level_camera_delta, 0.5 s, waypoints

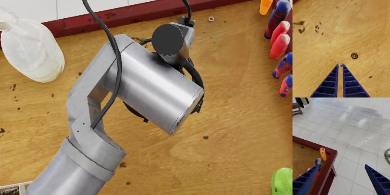R 270 554 348, -39 57 72, 87 -2 49, 103. L -29 697 201, 9 96 26, 94 1 -35, 12. Camera 733, -10 96 28, 99 11 0

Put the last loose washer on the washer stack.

L529507499500501499499
